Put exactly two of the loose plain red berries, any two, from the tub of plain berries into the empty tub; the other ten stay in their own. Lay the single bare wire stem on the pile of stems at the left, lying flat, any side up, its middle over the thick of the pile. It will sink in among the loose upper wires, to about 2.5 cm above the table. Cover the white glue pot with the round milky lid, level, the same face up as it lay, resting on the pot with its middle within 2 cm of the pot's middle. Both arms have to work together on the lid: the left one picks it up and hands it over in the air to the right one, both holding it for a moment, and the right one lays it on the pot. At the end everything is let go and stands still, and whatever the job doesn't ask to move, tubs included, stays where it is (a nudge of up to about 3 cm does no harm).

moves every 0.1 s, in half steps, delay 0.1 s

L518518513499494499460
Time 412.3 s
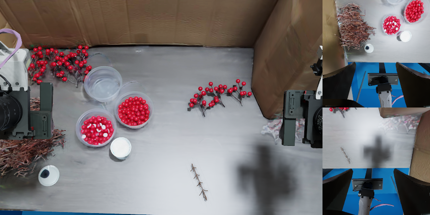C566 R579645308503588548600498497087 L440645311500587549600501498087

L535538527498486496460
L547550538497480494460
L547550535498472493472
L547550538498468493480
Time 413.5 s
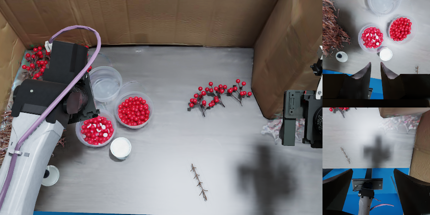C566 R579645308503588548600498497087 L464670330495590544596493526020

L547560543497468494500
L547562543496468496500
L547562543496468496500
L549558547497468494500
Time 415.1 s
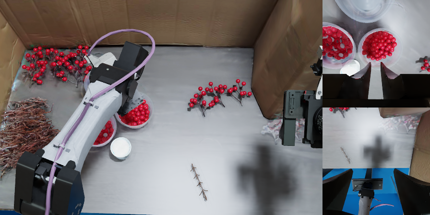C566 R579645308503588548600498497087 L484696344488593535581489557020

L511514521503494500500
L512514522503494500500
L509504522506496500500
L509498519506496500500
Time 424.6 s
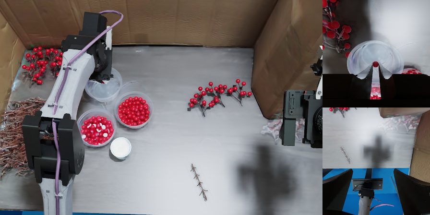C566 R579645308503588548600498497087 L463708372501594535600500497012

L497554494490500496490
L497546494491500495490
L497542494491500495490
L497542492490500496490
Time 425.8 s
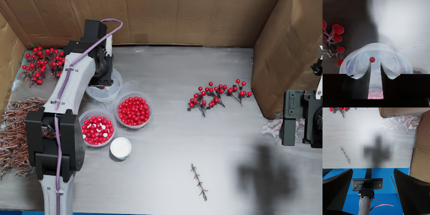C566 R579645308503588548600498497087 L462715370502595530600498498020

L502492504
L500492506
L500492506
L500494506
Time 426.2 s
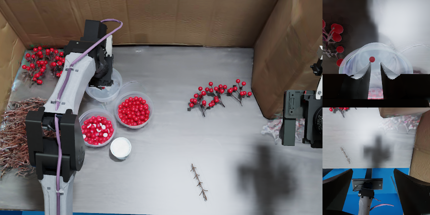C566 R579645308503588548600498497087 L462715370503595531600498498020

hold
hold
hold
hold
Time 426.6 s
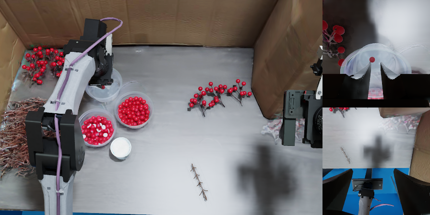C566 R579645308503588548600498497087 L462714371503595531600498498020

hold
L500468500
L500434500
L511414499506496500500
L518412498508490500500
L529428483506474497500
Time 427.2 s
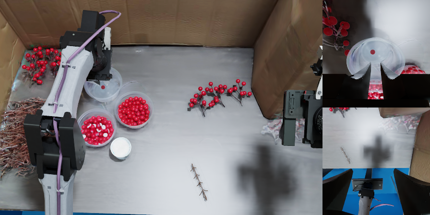C566 R579645308503588548600498497087 L462706369502596528600498499020

L536426484510460495500
L547424478513450495500
L553414472515446495500
L551420465514442497500
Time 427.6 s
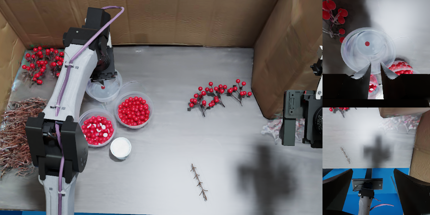C566 R579645308503588548600498497087 L468699367499595530598495517020

L548438460511440497500
L545460457508438497500
L543470456506438497500
L543476456508438497500
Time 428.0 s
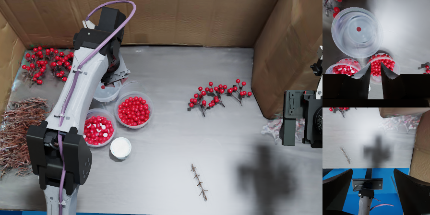C566 R579645308503588548600498497087 L476694362493595531590493542020

L541478459510438498500
L526478469510452498500
L522480476513454498500
L517482475510456498500
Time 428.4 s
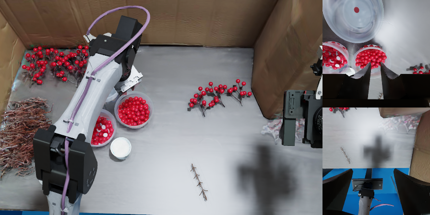C566 R579645308503588548600498497087 L482695357488595529578491562020

L516482477511460499500
L516484479510468501500
L511486483510476501500
L506488484509482502500
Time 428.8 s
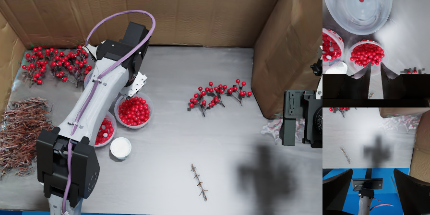C566 R579645308503588548600498497087 L485696354484595528567490573020

L506490484509486502500
L508488485510488501500
L508488485510490501500
L506482487509492502500
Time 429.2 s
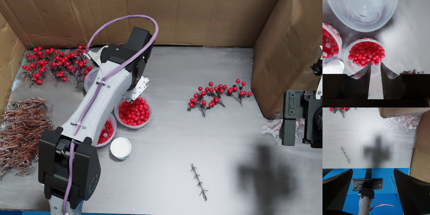C566 R579645308503588548600498497087 L486698353483595527564490576020

L502478489509494502500
L500476492509494502500
L500476492507496504500
L500476492507496504500
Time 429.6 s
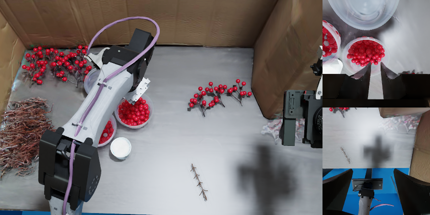C566 R579645308503588548600498497087 L487699353483595527562489577020

L500476492507498504500
L498480493506498503500
L497488494
L497498497
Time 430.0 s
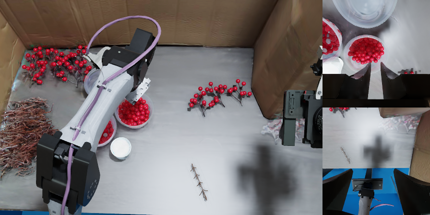C566 R579645308503588548600498497087 L487695352481593530562487578020

L499504499
L500504500
L503504500
L503504500
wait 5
L490526502496500507500
L483548504492498515500
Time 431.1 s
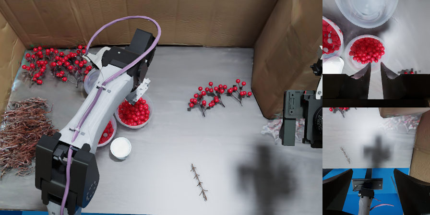C566 R579645308503588548600498497087 L487695352481593530562487578020

L482566499488498516500
L483580498482500516500
L488578495482500514500
L491568495483500509500
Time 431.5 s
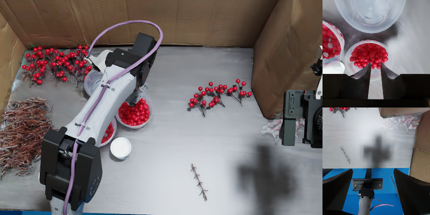C566 R579645308503588548600498497087 L485704352474593525561495579020

L494546495489500506500
L494540495489502506500
L494542495489502506500
L494542495489502506500
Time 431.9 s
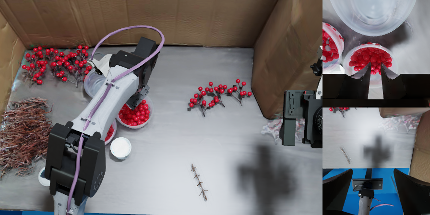C566 R579645308503588548600498497087 L484708352473594522562499579020

L496534496492500506500
L496524496494500503500
L496520499494502503500
L496520496494502503500
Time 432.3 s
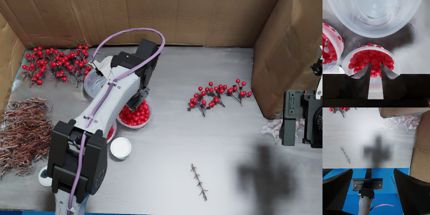C566 R579645308503588548600498497087 L484710351472594521561501579020

L497520497494502503500
L497518497
L503516494494500500500
L507508493494500495500
L508500494497500494500
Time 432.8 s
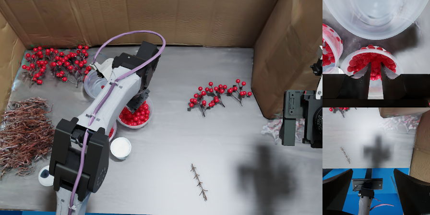C566 R579645308503588548600498497087 L484712351471594519561503579020

L514500491495500490500
L516500488494500489500
L516500488494500489500
L514502491494500492500
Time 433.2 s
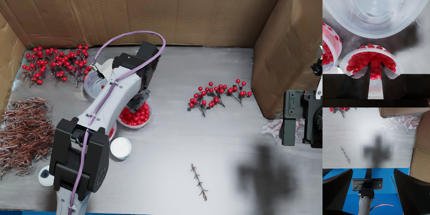C566 R579645308503588548600498497087 L485712350474595518562502579020

L512506490494500492500
L511504491494500492500
L511504491494500492500
L511504491495500493500
L510504492494500495500
L508504491494500495500
L510504492494500495500
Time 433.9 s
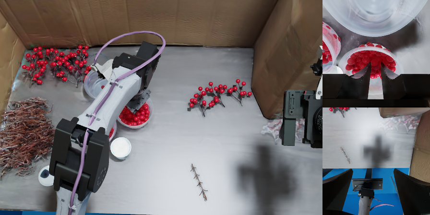C566 R579645308503588548600498497087 L485713350475595517562503579020

L507504495
L504504498
L504504501
L501502501
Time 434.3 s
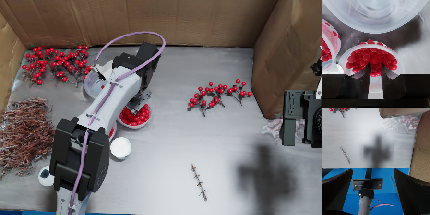C566 R579645308503588548600498497087 L486713349476596515562503578020

hold
hold
L500502503501500499480
L500502503500500500480
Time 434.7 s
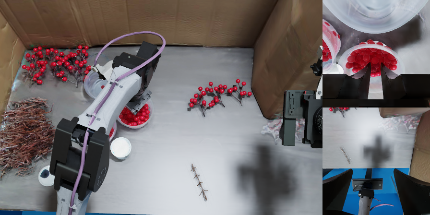C566 R579645308503588548600498497087 L487713349477596515562503578012

L497502500501500501488
L497502500501500501488
L496502499500500500488
L497492500503500500490
L499480501506500500490
L500452506513500495490
L500422508520500493490
L502394510527500492490
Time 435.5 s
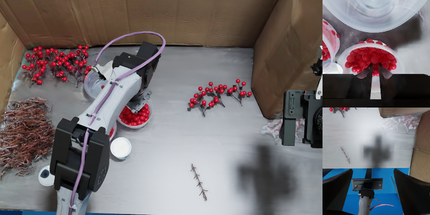C566 R579645308503588548600498497087 L487712349478596515562502578012

L502366513534500490490
L499382513529500492490
L498414509521500495490
L497446506514500497490
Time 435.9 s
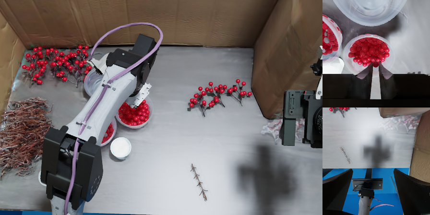C566 R579645308503588548600498497087 L487701350481595524562492578012

L496456504513500498490
L496456504513500498490
L496456504511498499490
L497460503510498498490
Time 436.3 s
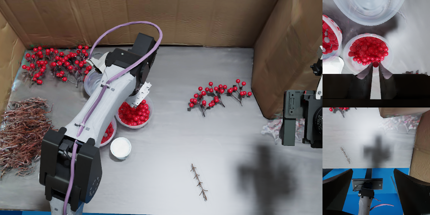C566 R579645308503588548600498497087 L488700350482595525562491578012

L496470504508498500490
L496482502
L496492502
L496500502
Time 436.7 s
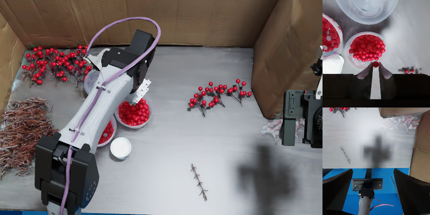C566 R579645308503588548600498497087 L487695351483594529562487578012

hold
hold
hold
hold
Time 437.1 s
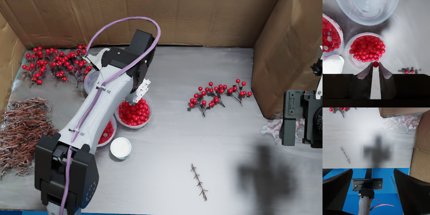C566 R579645308503588548600498497087 L487695351482594529561488578012

hold
L484494515503516503490
L467486533506530505490
L455480543509544505490
L444476549510550507490
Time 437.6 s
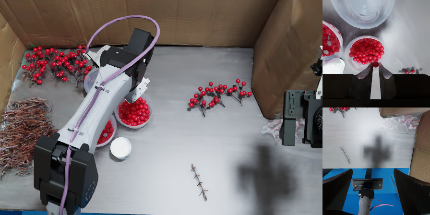C566 R579645308503588548600498497087 L484695354483593533568487572012

L446478551510556507490
L454480547510560507490
L457490547509562505490
L457500547509562505490
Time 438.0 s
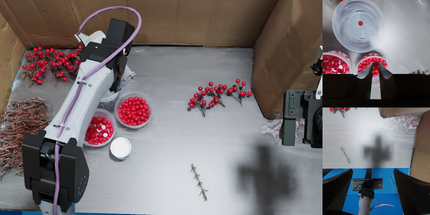C566 R579645308503588548600498497087 L475693363488590542583486553012

L458516546509562505490
L458534543507562507490
L465558530503560508490
L470578521498558509490
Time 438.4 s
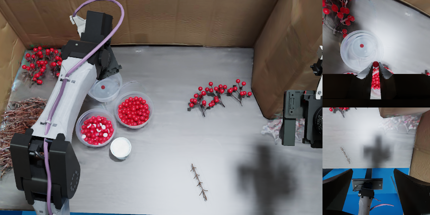C566 R579645308503588548600498497087 L467692372497585553594485530012

L482592511493544505490
L490596505490530502490
L496594496489518501490
L500574494490512499490
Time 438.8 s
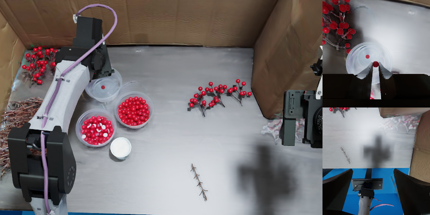C566 R579645308503588548600498497087 L464701374501584554598488515012

L500566494491510498490
L500562497491508498490
L500564494490508496490
L498564493490506496490
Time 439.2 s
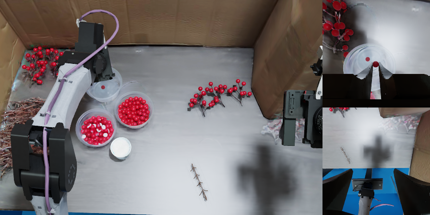C566 R579645308503588548600498497087 L464705375502584554598489514012

L498562493490506496490
L498560493491506498490
L498562493491506498490
L500560492491506498490
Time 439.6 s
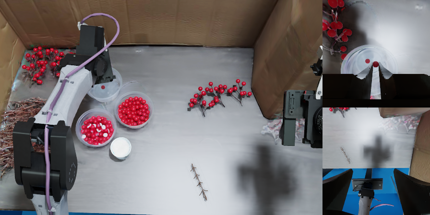C566 R579645308503588548600498497087 L464708375502584554598489514012

L500554492491506498490
L500548492491506498490
L498544493491506498490
L498542493491506498490
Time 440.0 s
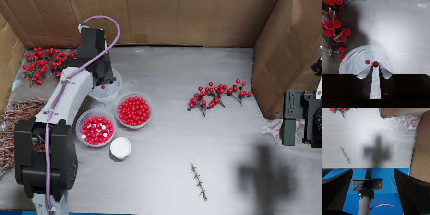C566 R579645308503588548600498497087 L464709374502584554598489514012

L498542493491506498514
L498536493493504496508
L500520494496504496506
L501506499
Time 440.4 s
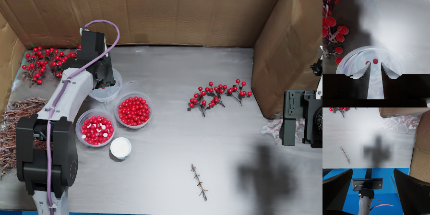C566 R579645308503588548600498497087 L464713374504586551599488512020

L503506497
L501506499
L500506497
L500506497
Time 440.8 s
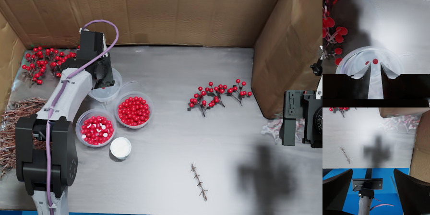C566 R579645308503588548600498497087 L464714374506586551599487511020

L500506497
L499506499
L499506499
L499504499
L499504499
L499504499
L499504499
L499504499
L499504499
L499504499
L500504497
hold
R500480500507500498500 L501470499
R501460501515500498500 L501434499
R500440503524500495500 L506400500
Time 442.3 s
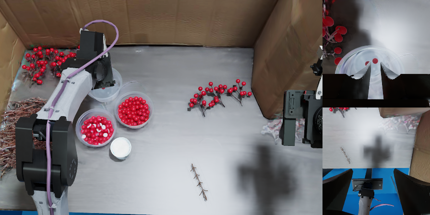C566 R579644308503587549600498497087 L464715370505590544599488512020

R500428500527500495500 L509362522516500501500
R498444496521500495500 L526352516521498500500
R498462493514500497500 L544360497521496500500
R498480493507500498500 L556374478521494500506
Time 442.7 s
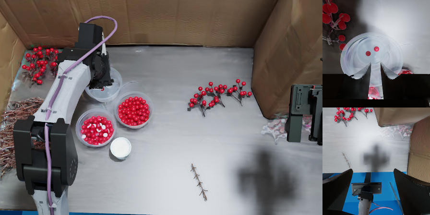C566 R579637309505582557600496497087 L464708367504592539599491513020

R500484494506500500500 L571378470524494500506
R500484494506500500500 L570394456521492500507
R500484494 L566412449516490501500
R498486496 L561426445513490501506
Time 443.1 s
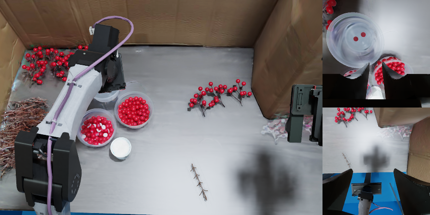C566 R579636309505582558600496497087 L475700359502591541599492513029

R498490496 L561428445513488501500
R498494496 L561426445516488501506
L561424448517488499500
L560428446517488499505
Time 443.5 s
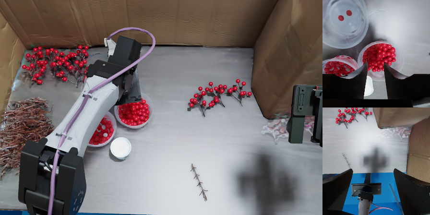C566 R579635308505581559600496497087 L485699349499592539599495515036

L560432446515488498500
L560436444515486498506
L561438445515486498500
L560440446515486498500
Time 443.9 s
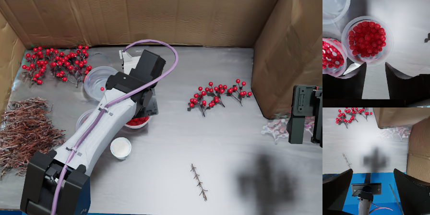C566 R579635308505581559600496497087 L495698338495593537598498518042

L560442446515486495500
L560446446515486495500
L560448446515486495500
L560450446517486494500
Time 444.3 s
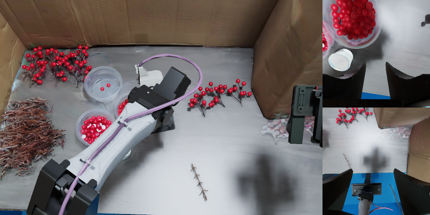C566 R579635308505581559600496497087 L504699328491593535598501520042

L560452446517486494500
L560456446515486492500
L560458449515486492500
L560462449514486494500
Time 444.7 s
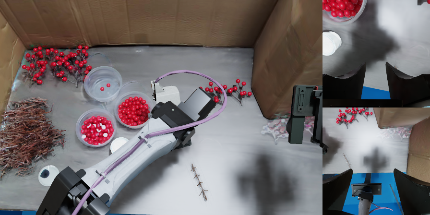C566 R579635308505581559600496497087 L514700317489593535597503523042

L563468449512486492500
L567472453512486492500
L572476457512488492500
L557468479515488489500
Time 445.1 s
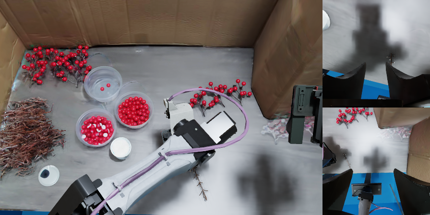C566 R579635308505581559600496497087 L521702306485593533596507526042

L555464485515490487500
L552462485514490488500
L552464482512492490500
L548464487512494490500
